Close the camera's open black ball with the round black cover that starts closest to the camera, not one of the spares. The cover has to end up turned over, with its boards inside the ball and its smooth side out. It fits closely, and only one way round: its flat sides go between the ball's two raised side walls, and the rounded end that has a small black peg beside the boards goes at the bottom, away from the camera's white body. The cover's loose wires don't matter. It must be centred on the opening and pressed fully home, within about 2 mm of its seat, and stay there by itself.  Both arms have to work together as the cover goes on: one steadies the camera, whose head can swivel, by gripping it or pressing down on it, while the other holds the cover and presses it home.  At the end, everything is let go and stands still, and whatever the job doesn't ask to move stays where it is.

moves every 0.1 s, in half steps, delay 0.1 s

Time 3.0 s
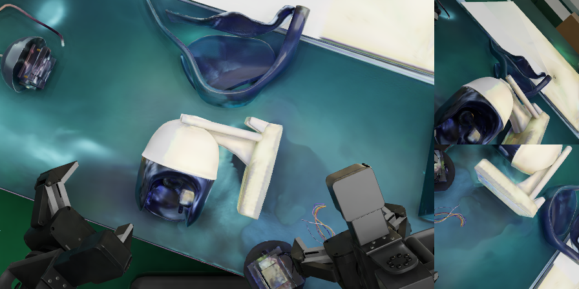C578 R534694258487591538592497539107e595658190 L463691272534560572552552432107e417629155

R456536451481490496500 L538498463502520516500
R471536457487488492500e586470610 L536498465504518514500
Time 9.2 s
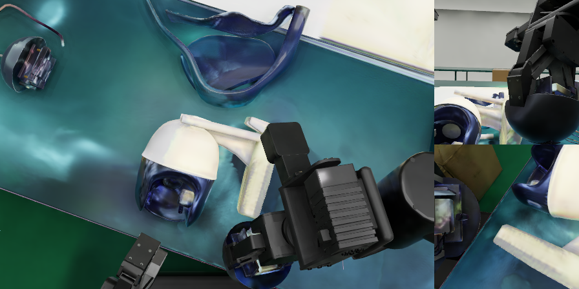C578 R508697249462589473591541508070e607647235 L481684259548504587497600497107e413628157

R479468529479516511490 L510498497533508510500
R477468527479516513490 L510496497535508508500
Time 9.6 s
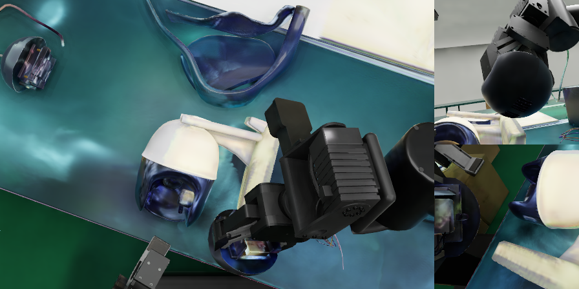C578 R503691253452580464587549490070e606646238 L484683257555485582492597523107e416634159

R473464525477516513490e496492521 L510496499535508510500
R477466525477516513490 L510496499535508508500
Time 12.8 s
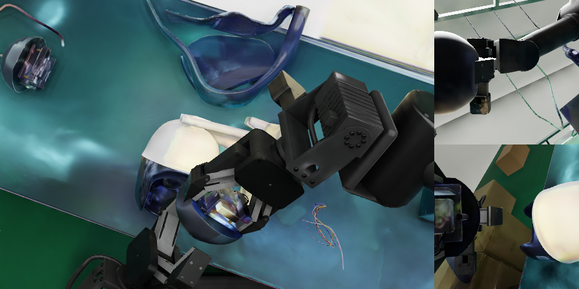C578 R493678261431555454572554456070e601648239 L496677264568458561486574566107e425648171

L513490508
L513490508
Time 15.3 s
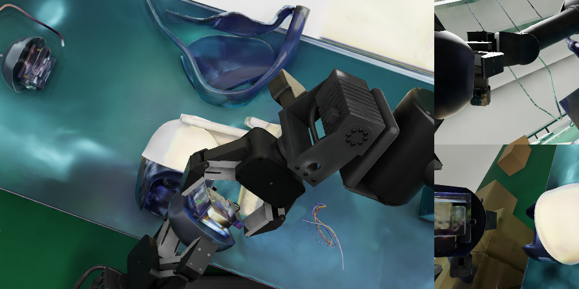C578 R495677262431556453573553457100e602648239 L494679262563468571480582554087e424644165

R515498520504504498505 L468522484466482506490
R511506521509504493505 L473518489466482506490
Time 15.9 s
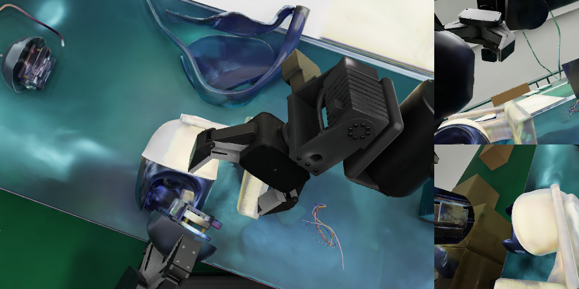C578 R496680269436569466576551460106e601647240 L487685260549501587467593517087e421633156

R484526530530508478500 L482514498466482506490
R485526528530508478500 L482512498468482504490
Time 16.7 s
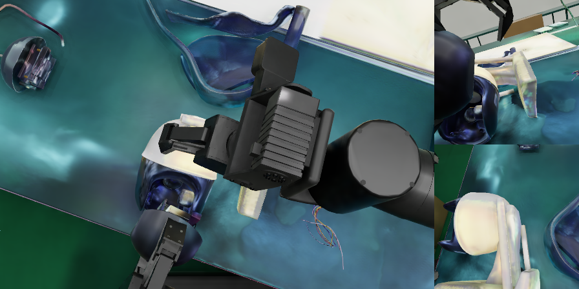C578 R490692282461592507587539470106e592648246 L480692259524548585462585463086e425627149

R488528520524506481500e470496520 L484518502470482506490
R496530515522506481500e476494519 L489528507472484503490
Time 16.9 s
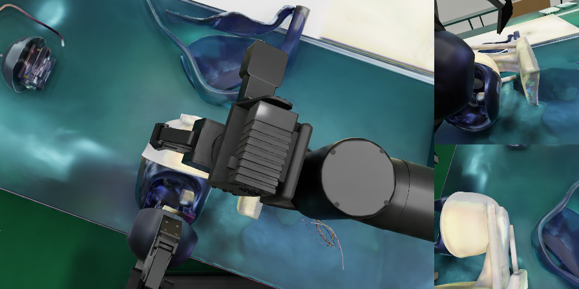C578 R488695284467593515588536471106e588648247 L479695258517558580462579451086e427629148

R499526512520504483500 L493534511476486503490
R498518504511502491500 L495522513486490502490
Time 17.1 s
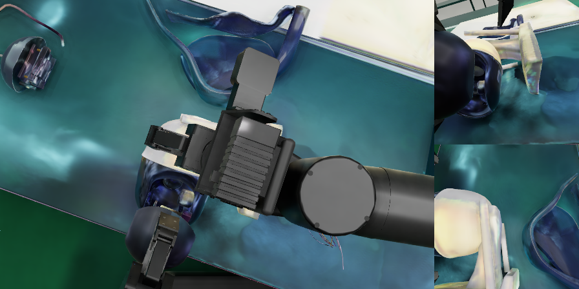C578 R488697285473593524590533473106e586648248 L478699259512566574465572441086e431632149

R502514504505502493500 L499520508492494501490
R505512505505502495500 L499522506492496503490
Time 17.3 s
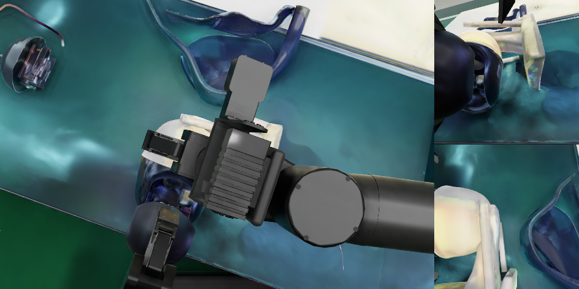C578 R488698285474593525591532473106e585648248 L478700260511568573465571439086e432633149

R504512503505502495500e498490514 L498522504492496503490
R502510502503502496500e498488516 L497516506494496501490e494518517
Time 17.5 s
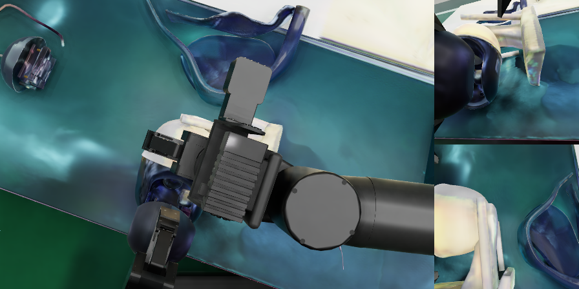C578 R488699285475593526591532473106e585648249 L478703260509570571466569436086e433635150

R503506506505500495500 L498514504e490516517
R503504508506502497500 L499514506496498502490
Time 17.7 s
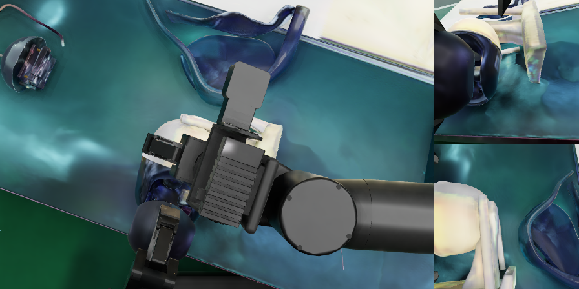C578 R488700285476593528591531473106e584647250 L478704260509571570466568435086e433636151

R505506505 L498514504494498503490
R502508504504502498500 L497512506496496500490
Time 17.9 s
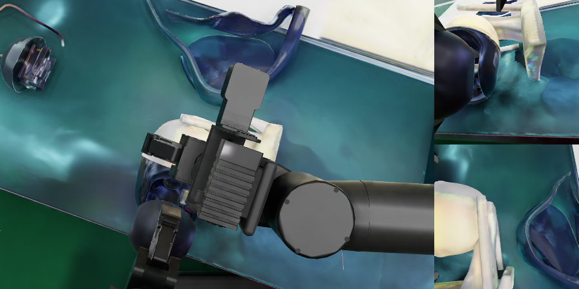C578 R488700285477593529591531473106e584647250 L478706260507573568466566433086e434637152

R502506504e498490514 L497508504
R502504500e498488514 L496506502e489506509
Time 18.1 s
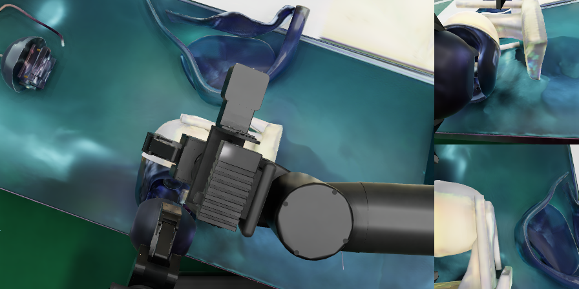C578 R488701285478593530591531473106e584647251 L478706261507573568467566432086e434638153

R503498508 L496502500e485504510
R503498506
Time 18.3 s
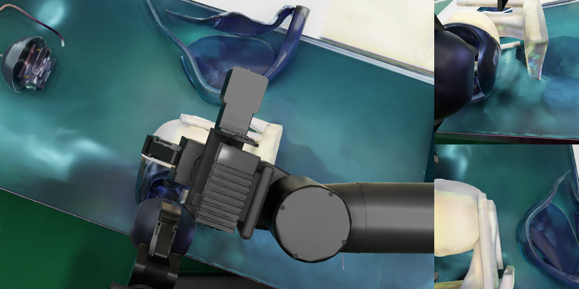C578 R488701285478593530591531473106e584646252 L478706261507573568467566432086e433638153

R502500504
R502500504 L496502502
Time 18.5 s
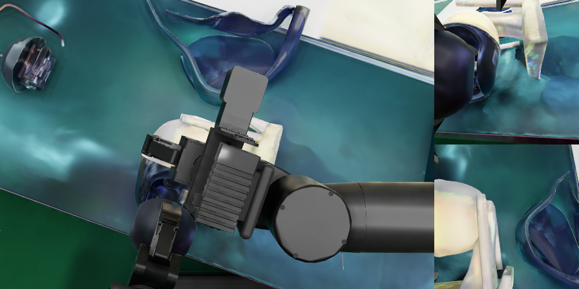C578 R488701285478593530591531473106e584646252 L478707261507573568467566432086e433638154

R502500504
hold
hold
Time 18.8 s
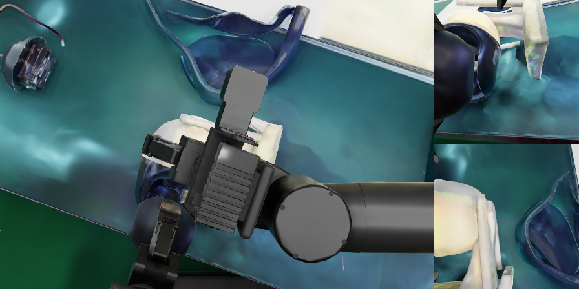C578 R488701286478593531591531473106e584646252 L478707261507573568467566432086e433639154

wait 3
R499518506 L499506506
R495530511500500498500 L499510510
R495528507 L499510512502500500490
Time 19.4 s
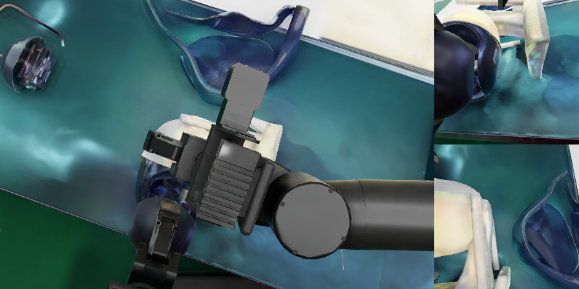C578 R489704288479593531591530472106e583646252 L477708262507574567467565432086e433639155

R490522501 L501508512504498500490
R492522503500498500500 L503508510
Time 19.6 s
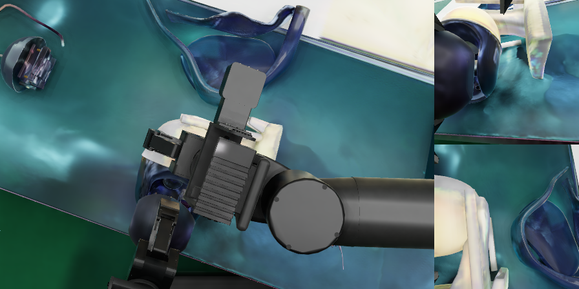C578 R488706288479593531591530473106e582646252 L477709263506573568467566432086e433640155

R492520501 L503508510e493510513
R494516497 L503506508e488508516
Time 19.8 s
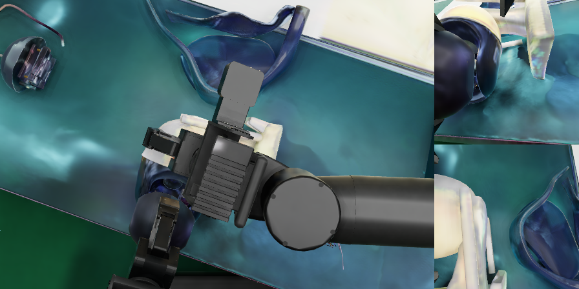C578 R488708289479593531592530473106e582646252 L477710264506573569468566432086e433641156

R494514497 L503506508504502500490
R494516497e493496507 L503506508
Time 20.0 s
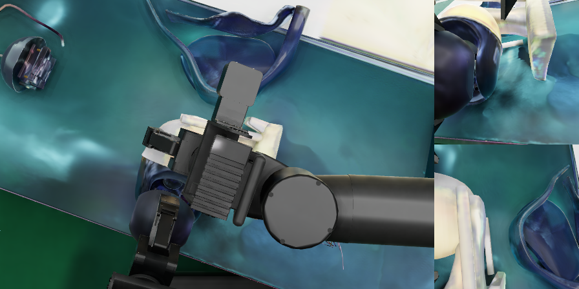C578 R487710289479593531592530473106e581646252 L477710264506572570468567433086e432642158

R494516497e493494509 L503508508
R494510501 L503508510502498500490
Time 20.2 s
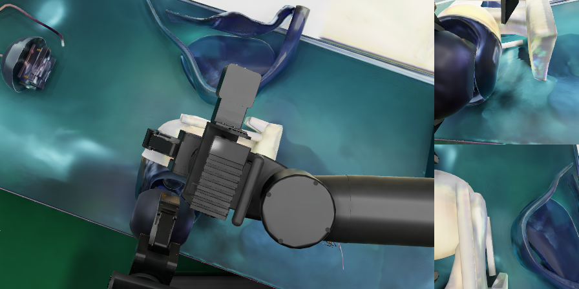C578 R487711289479593531592530473106e581646253 L477711265506571570468567434086e433643158

R494504501502498500460 L503504506
R496502498502498500460 Le497502504
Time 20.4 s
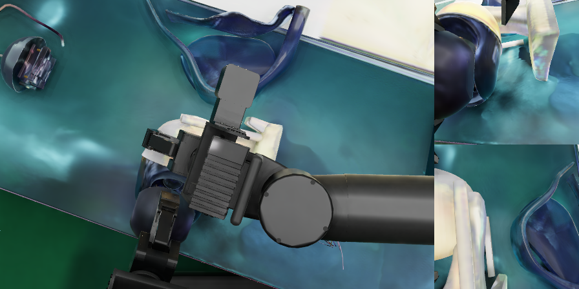C578 R487711290479593531592530474105e581646253 L477712266505571570468568434086e433643158

R498504498500498500460 Le493502505
R503506496500500498460
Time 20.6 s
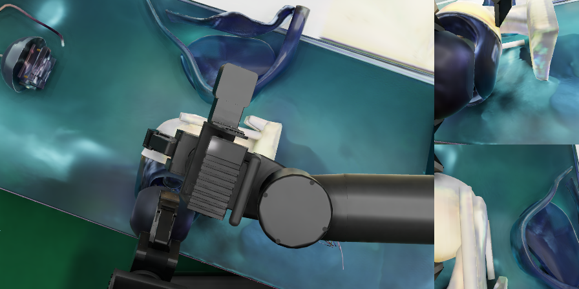C578 R486710290478592531592530474095e580646253 L477712266505571570468568434086e433643159

R503504496500500498460
R503504496500500498460
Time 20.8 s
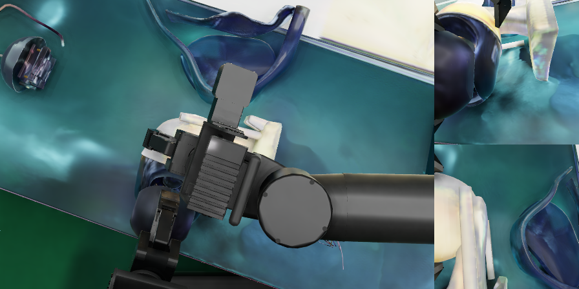C578 R486710290478592531592530474095e580646253 L477712266505571570468568434086e432643159

R502504496
R502506496
R503506496
R503506496
R502504496
R502504496
R502506496
R502506496
R502504496
R502504496
R502504496
